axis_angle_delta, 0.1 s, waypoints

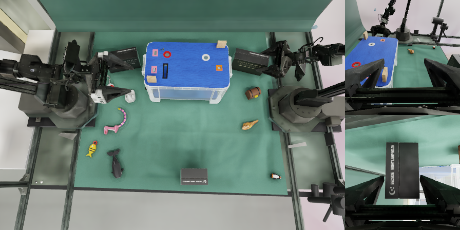R 194 -328 60, 19 74 -64, -97 24 0, 69. L -3 178 289, 2 -100 -7, -100 -2 8, 74. Camera -302 24 873, 30 2 -95, 2 -100 -1

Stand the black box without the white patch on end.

right position: 0.0 0.0 0.0; rotation: -0.81 -0.44 -0.40 0.5; gripper: 6.8
left position: 0.0 0.0 0.1; rotation: -0.52 0.84 0.16 0.2
